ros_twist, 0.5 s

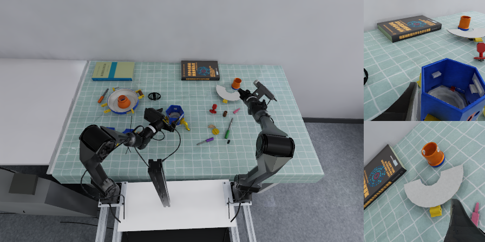R 445 -364 181, 77 -12 -62, -48 -76 -45, 28. L 349 41 135, 78 -56 -27, -58 -81 0, 99. Camera -194 -8 968, 52 -2 -85, -1 -100 2

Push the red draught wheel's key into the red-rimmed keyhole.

right_twist: {linear: {x: -0.004, y: -0.006, z: -0.056}, angular: {x: 0.53, y: 0.21, z: -0.40}}
right_gripper: {position: 0.027}
left_twist: {linear: {x: 0.000, y: 0.000, z: 0.000}, angular: {x: 0.00, y: 0.00, z: 0.00}}
left_gripper: {position: 0.099}
